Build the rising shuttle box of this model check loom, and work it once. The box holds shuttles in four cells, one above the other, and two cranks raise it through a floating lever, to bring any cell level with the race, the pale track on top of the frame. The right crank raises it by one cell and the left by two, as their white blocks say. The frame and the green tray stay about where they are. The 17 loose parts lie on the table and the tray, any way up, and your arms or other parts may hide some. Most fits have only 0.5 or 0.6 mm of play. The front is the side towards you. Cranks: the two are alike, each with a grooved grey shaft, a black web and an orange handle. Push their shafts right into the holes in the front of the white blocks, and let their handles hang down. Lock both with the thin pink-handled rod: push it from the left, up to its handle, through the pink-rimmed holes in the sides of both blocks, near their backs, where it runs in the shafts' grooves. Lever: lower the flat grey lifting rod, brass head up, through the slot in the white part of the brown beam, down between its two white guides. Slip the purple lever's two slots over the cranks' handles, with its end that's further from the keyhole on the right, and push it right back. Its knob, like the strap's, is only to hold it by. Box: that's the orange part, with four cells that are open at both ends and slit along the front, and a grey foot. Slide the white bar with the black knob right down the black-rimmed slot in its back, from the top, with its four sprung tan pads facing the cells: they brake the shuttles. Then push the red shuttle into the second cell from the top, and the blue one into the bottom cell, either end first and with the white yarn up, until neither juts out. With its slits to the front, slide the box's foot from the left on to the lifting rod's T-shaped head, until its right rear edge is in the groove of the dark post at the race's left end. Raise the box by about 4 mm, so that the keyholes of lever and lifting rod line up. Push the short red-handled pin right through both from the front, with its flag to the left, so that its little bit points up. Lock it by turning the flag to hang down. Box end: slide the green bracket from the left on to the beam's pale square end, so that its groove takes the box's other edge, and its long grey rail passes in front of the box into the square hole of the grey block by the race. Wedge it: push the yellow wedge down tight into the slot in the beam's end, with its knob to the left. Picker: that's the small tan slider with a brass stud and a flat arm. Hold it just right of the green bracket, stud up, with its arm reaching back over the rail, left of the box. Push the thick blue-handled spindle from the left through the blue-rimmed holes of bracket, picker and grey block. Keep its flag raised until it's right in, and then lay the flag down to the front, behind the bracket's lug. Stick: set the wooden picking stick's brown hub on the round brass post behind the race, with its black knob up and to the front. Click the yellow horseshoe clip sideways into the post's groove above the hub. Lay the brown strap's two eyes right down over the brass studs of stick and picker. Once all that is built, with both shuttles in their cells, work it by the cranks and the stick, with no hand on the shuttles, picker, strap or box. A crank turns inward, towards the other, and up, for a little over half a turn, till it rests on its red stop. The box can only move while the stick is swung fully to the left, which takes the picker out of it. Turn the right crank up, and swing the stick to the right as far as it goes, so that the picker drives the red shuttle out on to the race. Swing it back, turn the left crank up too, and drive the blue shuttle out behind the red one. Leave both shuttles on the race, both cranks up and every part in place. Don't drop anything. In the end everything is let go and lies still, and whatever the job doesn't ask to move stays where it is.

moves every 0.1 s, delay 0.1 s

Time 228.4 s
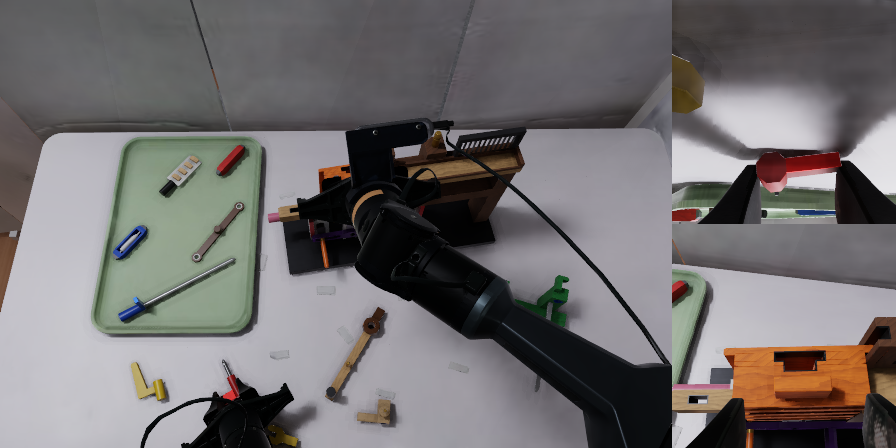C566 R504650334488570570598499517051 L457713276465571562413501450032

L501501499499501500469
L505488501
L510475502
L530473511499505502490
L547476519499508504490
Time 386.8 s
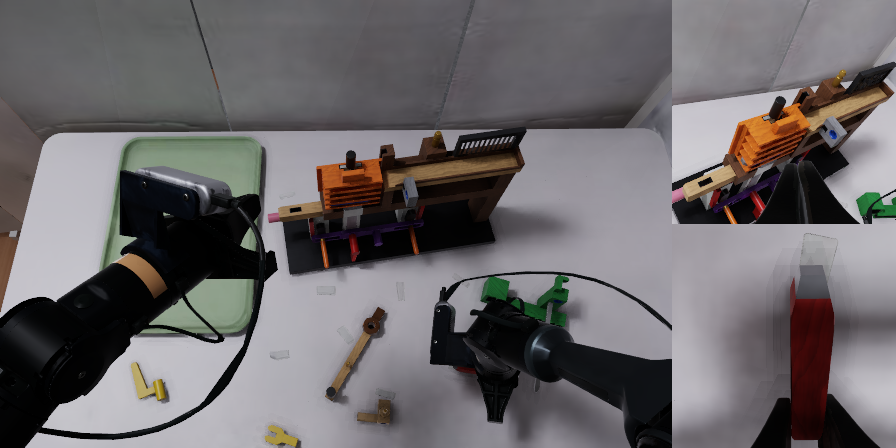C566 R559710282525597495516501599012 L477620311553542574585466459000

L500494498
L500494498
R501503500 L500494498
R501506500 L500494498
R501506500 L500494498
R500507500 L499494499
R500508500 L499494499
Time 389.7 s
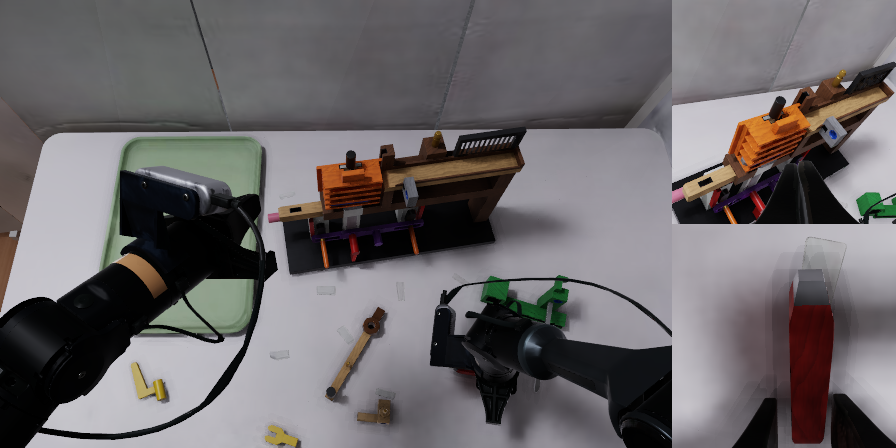C566 R560714282525597495517501599023 L477620311553542574585466459000

R491462501502510503500 L500494498
R491468499504522505500 L500494498
R492481496505530506500 L500494498
R492489496505535506500 L499494498
R492493496505536505500 L499494499
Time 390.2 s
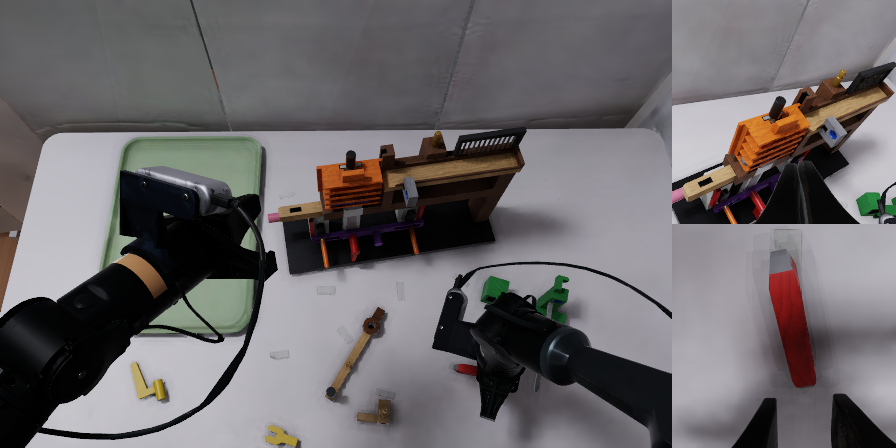C566 R558704282521598494538498593023 L477620311553542574585466459000

R492495496505537505500 L499495499
R492495497505537505500 L500494498
R492496498505537506500 L500494498
R492495499504537506511 L500494498
R491495499504537506511 L500494498
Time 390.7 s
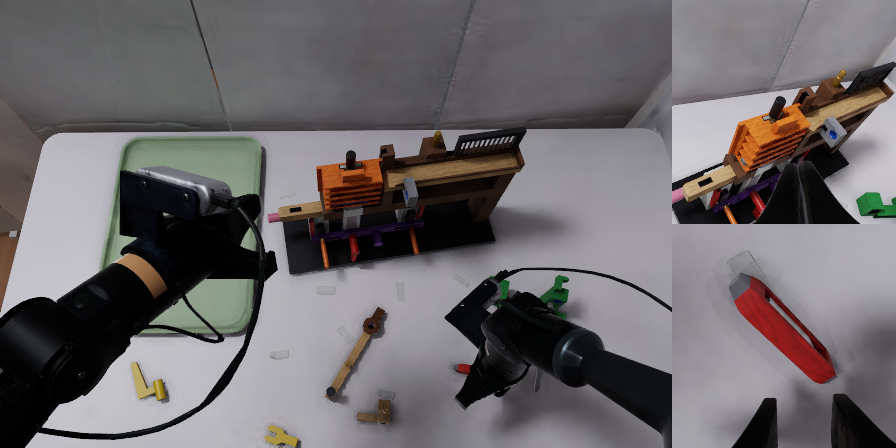C566 R557704280513599491578495562026 L477620311553542574585466459000

R491494500504537506505 L500494498
R491494500504537506500 L499494499
R491494501503537506500 L499494499
R491494501502538506500 L499494499
R491494502502537506500 L500494498
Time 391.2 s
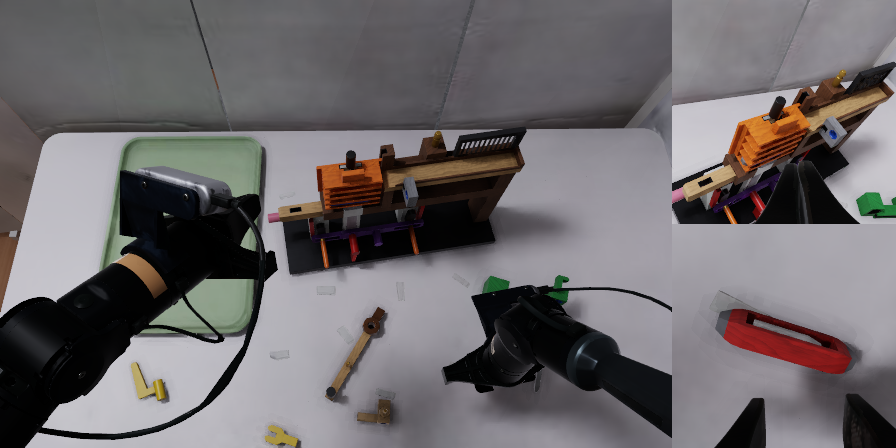C566 R555704280504600491599498515033 L477620311553542574585466459000

R491494502502537506500 L500494498
R491494503502536505500 L500494498
R492493503501535505500 L500494498
R492493503501534505500 L500494498
R493493503501532506500 L500494498
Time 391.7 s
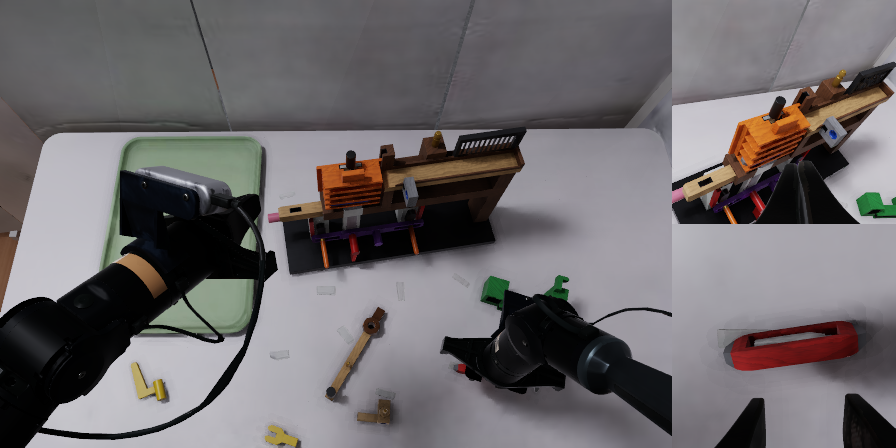C566 R553703281496600493594502466033 L477620311553542574585466459000

R493493503500531506500 L499494499
R493493504500530506500 L499494499
R493493504500529505500 L500494498
R493493504500528505500 L500494498
R494493504499527505500 L500494498
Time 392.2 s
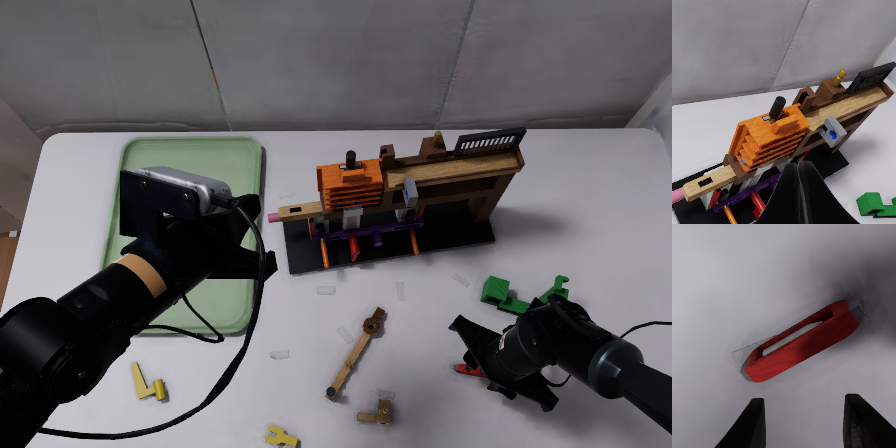C566 R552702281489599495571505430033 L477620311553542574585466459000

R494493504499526505500 L499494499
R494494504499525505500 L499494499
R494494504499524505500 L500494498
R495494504499524505500 L500494498
R495493504499523505500 L500494498
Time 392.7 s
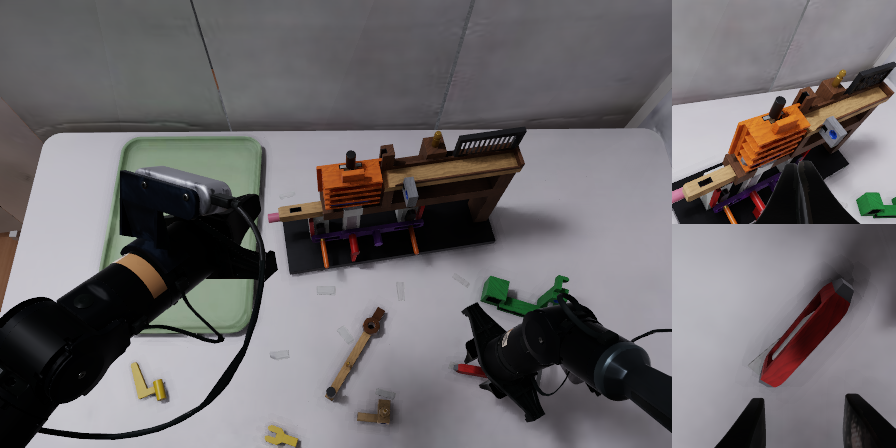C566 R551702282484599497543505410033 L477620311553542574585466459000

R495494504499523505500 L499494498
R495494504499523505500 L499494499
R495494504499523506500 L499494499
R495494504499523506500 L500494498
R494495505499523506500 L500494498
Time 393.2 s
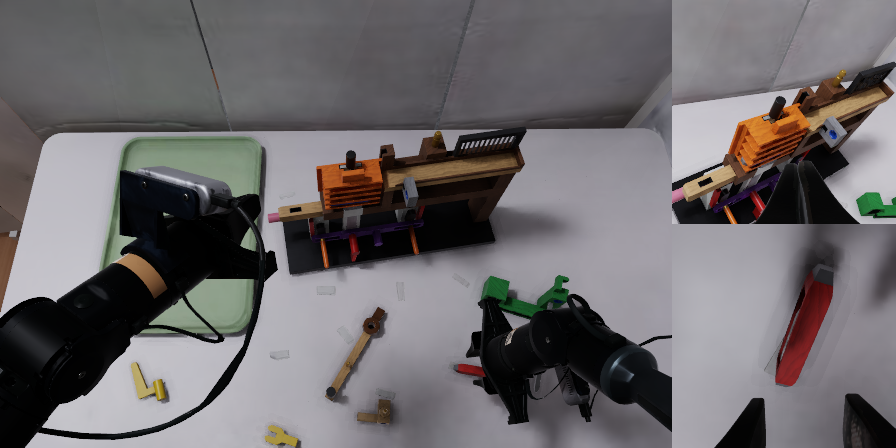C566 R550701283480598500512503401033 L477620311553542574585466459000

R494496505498523505500 L500494498
R494502505499518504500 L500494498
R495508504499514504500 L500494498
R495507502500508503500 L500494498
R496503501500504502500 L499494499
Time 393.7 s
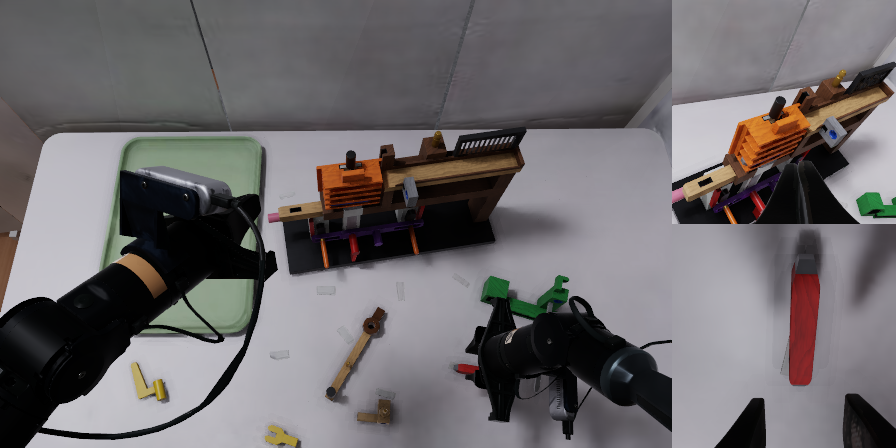C566 R549703284477597504486501401033 L477620311553542574585466459000

R497499502 L499494499
R497498501 L499494499
R497497500 L500494498
R497497500 L500494498
R497497500 L500494498
R497497501 L500495498
R496497500 L500494498
R496497501 L500494499
R497497501 L499494499
R497497500 L499494499
R497497500 L500494498
R495508500 L500494498
R494519500 L500494498
